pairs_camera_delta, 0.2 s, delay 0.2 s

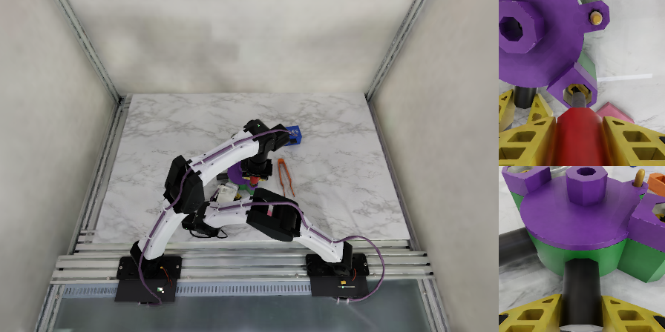R -61 104 1002, 32 -50 80, 93 31 -18, 26. L 18 41 948, -6 51 86, 99 12 0, 30. Camera 943, 1 -51 -86

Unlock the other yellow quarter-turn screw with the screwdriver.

R: grip=-26 | L: position x=-1 y=-12 z=-25 rotation rx=+1.5 ry=+3.3 rz=-1.2 grip=-30
